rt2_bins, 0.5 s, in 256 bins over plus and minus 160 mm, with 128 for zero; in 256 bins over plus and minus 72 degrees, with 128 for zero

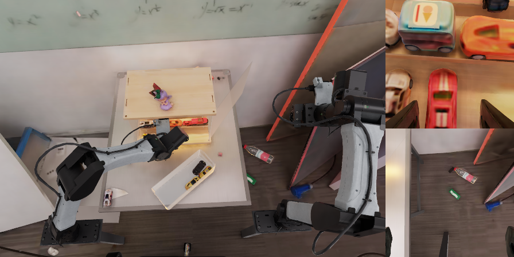R 275 -433 321, 48 0 -88, -1 -100 0, 98. L 353 48 52, 67 5 -74, 10 -99 2, 53. Camera -93 -42 956, 47 -3 -88, -5 -100 1

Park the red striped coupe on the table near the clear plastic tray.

0 128 128 128 128 128 128 0 128 128 127 128 128 128 114
